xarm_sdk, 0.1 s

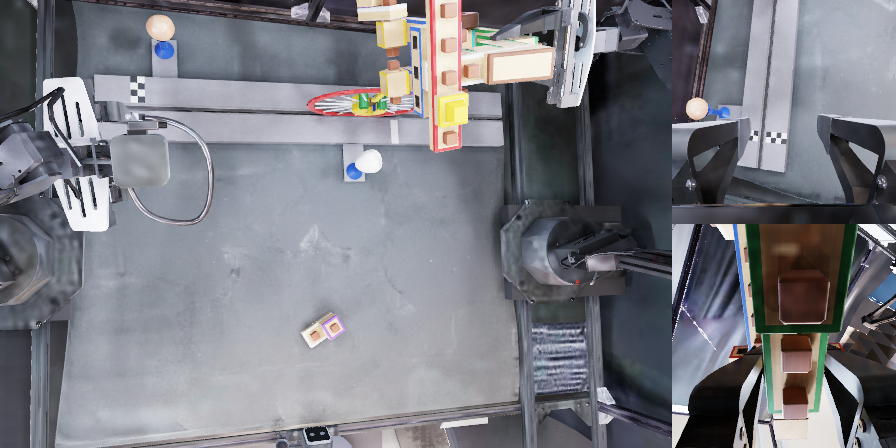R 237 -154 363, -16 97 -18, -86 -23 -46, 31. L 131 270 248, 30 -50 -81, -95 -12 -28, 50. Camera -4 197 870, 7 -27 -96, -2 -96 27
right.set_servo_cartesian([236.6, -153.5, 362.9, -111.4, 60.6, -9.3])
right.set_gripper_position(410)
left.set_servo_cartesian([130.9, 270.1, 248.2, -160.7, -30.8, -93.1])
left.set_gripper_position(660)

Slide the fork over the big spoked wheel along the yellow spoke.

right.set_servo_cartesian([247.0, -163.7, 365.8, -106.7, 72.6, -10.0])
right.set_gripper_position(0)
left.set_servo_cartesian([130.8, 270.3, 248.3, -160.7, -30.8, -93.3])
left.set_gripper_position(672)
